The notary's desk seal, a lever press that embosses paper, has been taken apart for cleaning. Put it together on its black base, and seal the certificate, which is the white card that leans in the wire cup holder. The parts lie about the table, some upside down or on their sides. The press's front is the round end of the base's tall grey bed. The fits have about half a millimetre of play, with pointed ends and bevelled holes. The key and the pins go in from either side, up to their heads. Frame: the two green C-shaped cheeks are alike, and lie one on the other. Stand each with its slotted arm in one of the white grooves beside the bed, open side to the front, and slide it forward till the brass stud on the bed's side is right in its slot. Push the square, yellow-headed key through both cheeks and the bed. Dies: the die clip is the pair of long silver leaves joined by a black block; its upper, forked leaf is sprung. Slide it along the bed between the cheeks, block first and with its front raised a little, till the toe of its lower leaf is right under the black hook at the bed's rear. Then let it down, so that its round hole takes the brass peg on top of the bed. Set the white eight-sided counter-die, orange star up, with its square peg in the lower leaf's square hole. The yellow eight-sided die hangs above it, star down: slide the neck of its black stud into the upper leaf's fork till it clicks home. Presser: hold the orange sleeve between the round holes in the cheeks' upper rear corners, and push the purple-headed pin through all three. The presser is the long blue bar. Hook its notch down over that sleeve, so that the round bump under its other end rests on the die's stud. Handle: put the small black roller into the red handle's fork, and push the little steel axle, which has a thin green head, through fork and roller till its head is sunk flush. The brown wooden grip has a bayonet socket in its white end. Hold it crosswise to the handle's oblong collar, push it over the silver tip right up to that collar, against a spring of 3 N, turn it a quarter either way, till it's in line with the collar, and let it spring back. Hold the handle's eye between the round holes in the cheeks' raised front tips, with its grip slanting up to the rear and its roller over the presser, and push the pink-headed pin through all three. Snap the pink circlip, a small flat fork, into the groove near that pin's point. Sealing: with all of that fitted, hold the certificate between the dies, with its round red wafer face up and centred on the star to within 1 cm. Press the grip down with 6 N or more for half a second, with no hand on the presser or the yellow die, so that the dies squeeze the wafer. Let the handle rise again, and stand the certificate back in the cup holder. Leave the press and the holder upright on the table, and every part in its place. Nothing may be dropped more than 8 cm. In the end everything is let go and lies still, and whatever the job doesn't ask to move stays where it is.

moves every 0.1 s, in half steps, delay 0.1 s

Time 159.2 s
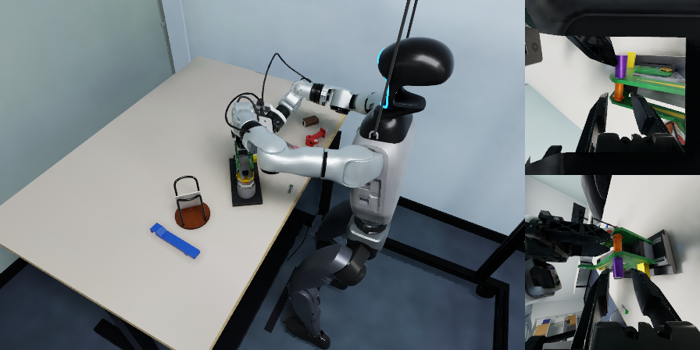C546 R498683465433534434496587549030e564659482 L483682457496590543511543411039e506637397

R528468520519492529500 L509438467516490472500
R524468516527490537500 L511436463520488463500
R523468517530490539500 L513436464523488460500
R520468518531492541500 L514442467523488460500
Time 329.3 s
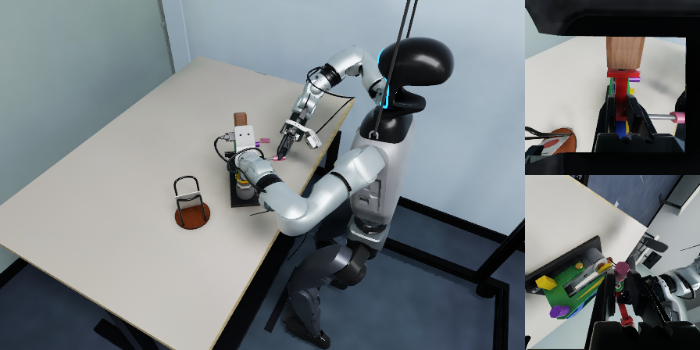C546 R514677436457561434508429430016e566628485 L486673437479545587598503522014e516642358

R503500504
R498500504
R497500505
R497500505
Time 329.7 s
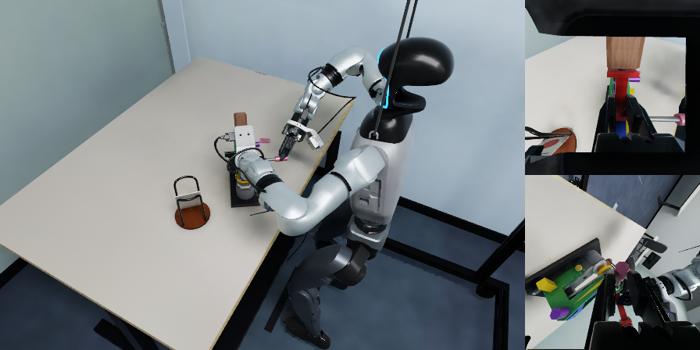C546 R515677436458561433508429430016e567628486 L486673437479545587598503522014e516642358

R497500505
R498500504
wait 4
L500500500500502500490
L501502498500506500490
L501502498501510498490
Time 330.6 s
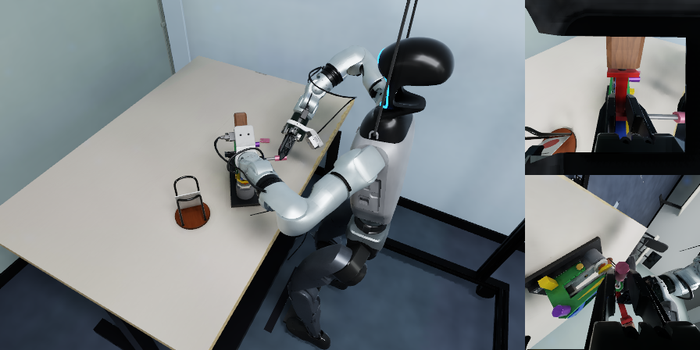C546 R515677436457561434508430429016e567628486 L486673437480545587598503521014e516642358

L501502498501510498490
L501502498501506498490
hold
hold
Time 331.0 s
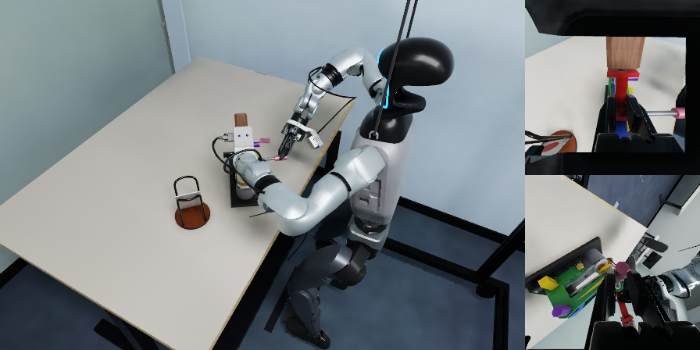C546 R515677436457561434508430429016e567628486 L486673436484545588599502517014e515642358

hold
R500500500500504500490
R501498498
R502498496500508500490
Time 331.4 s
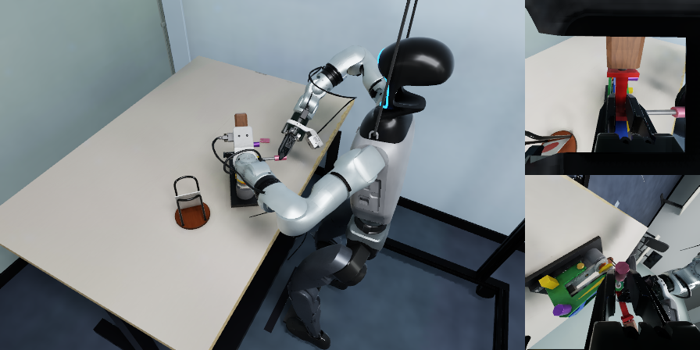C546 R515677436456562435508430429016e567628486 L486673436484545588599502516014e515642358

R503498495498508499490
R495496496486506498490
R491496496472504498490
R491496496466502497490
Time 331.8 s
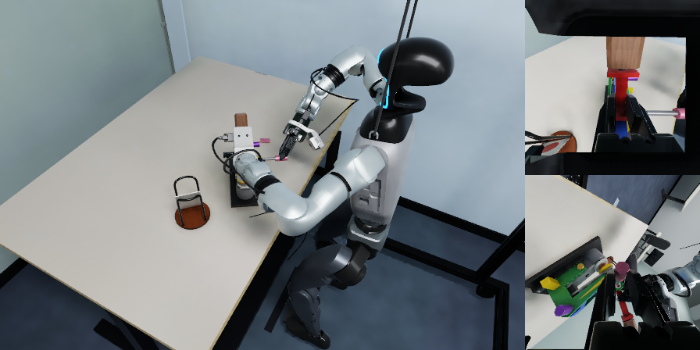C546 R515678436454560434505428431016e568629486 L486673436484545588599502516014e515642358

R489494495468500498490
R489492495477498498490
R489494495483500499490
R491496496494500499490
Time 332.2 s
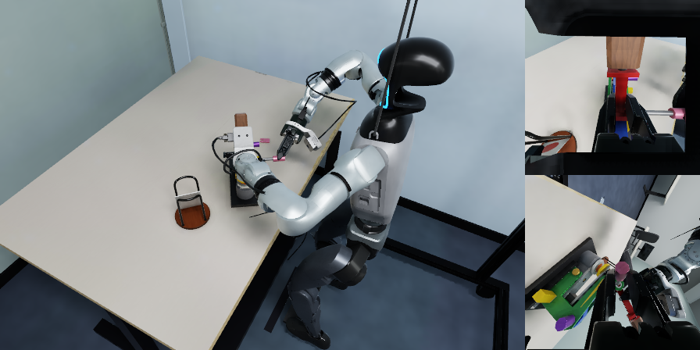C546 R513678436455549425504418443016e567632487 L486673436484545588599502516014e515642358

R491498496500500500490
R488498497511500501490
R488498497520502501490
R490500498528502502490
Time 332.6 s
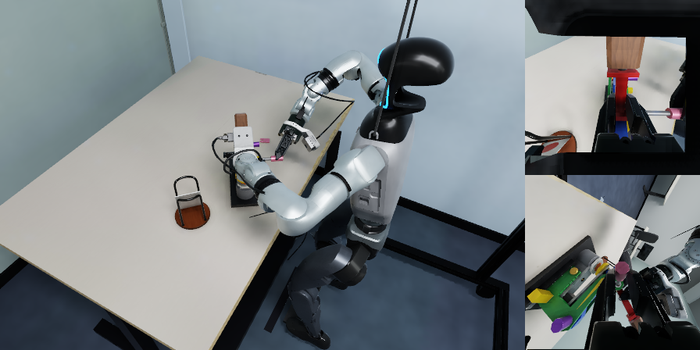C546 R512677435455551426505419441016e566631486 L486673436484545588599502516014e515642358

R490500498532502502490
R495500497521502501490
R496500498509502500490
hold
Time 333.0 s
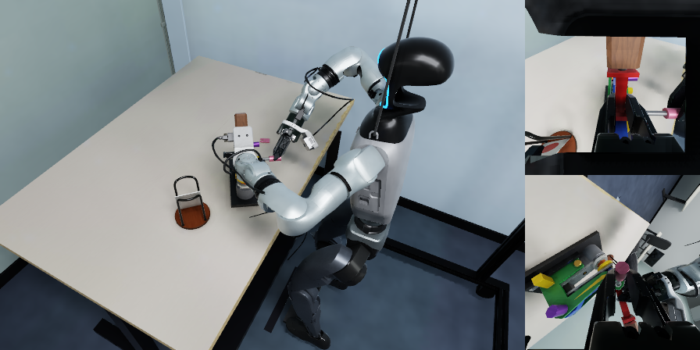C546 R511677435454561435506430429016e564628484 L486673437484544588599502516014e515642358

hold
hold
hold
hold
R499498497
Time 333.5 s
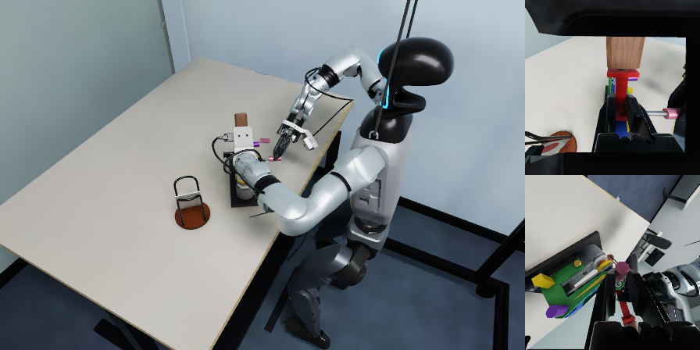C546 R511677435454561436506430429016e564628484 L486673437484544588599502516014e515642358

R500498496501502498490
R495498496492502498490
R491498496483502499490
R486498496477500498490
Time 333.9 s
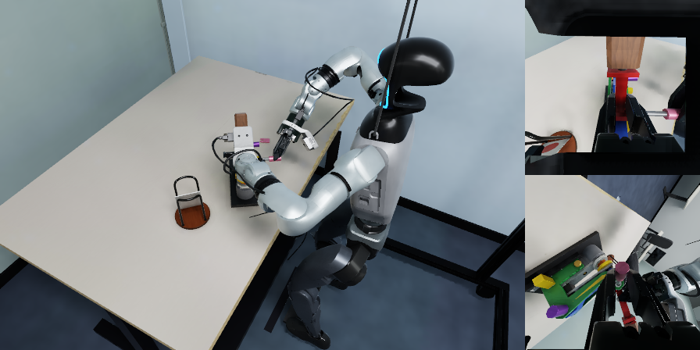C546 R511677435454561435504428430016e564628484 L486673437484544588599502516014e515642358

R485496499477500498490
R486496498476500500490
R485494499476500500490
R482494500488502501490
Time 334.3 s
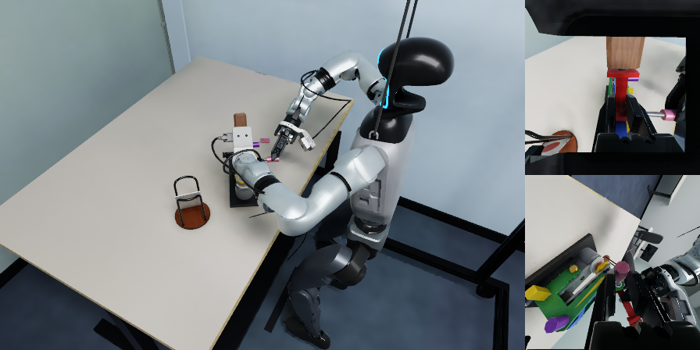C546 R509677434456552427502419441016e563631484 L486673436483544588598502517014e515642358

R500500500500500500490
R500500500500500500490 L504502502
hold
hold
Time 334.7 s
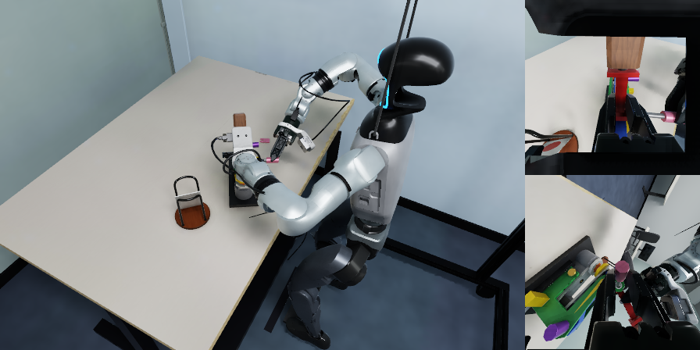C546 R509678434457550425502418443016e562632484 L485673436483544588598503518014e515642358

hold
hold
R504500500
R511500501
R511500501
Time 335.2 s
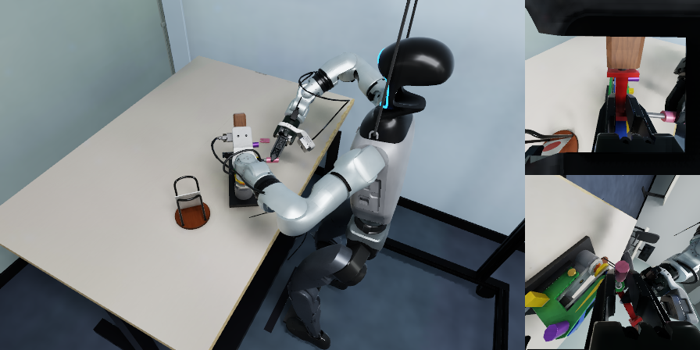C546 R509678434457550425502417444016e562632484 L485673436483544588598503518014e515642358

R506500501
hold
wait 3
L499502497498502499490
L499502497498506499490
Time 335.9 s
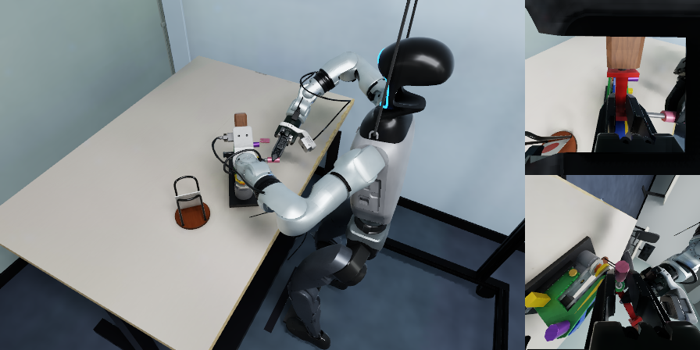C546 R510678434457550425502417444016e563632485 L486673437484544588599502517014e515642358

hold
hold
hold
hold
